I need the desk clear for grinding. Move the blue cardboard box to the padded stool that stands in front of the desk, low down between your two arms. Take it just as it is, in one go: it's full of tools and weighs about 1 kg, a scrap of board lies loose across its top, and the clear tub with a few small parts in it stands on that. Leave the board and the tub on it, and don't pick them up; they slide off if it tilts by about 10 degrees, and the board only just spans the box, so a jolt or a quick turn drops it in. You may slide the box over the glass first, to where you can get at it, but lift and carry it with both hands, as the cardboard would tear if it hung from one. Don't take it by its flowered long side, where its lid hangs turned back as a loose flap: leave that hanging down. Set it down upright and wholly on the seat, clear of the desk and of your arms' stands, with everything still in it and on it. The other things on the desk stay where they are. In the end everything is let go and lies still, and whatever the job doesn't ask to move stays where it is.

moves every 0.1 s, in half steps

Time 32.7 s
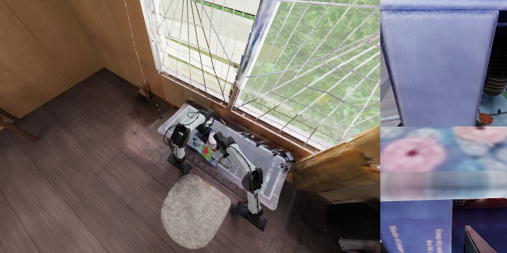C558 R563757351513598516434496575047 L522759398498600500566501425032

R508508491494500501500
R507506492496500500460
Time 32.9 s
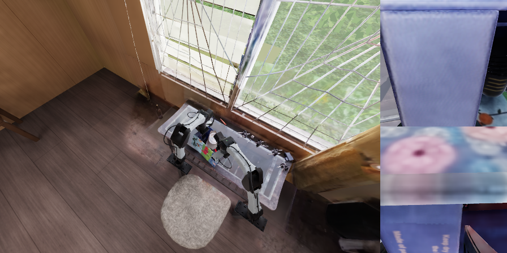C558 R564758351513598515435497576039 L522759398498600500566501425032

R504500495498500501460
R501498497498500501471
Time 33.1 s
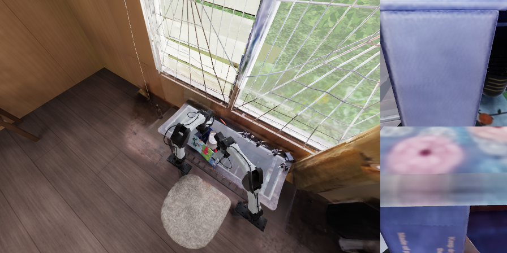C558 R564758351513598514435498576031 L522759398498600500566501425032

R501498497498500501471
R501498497500500500471
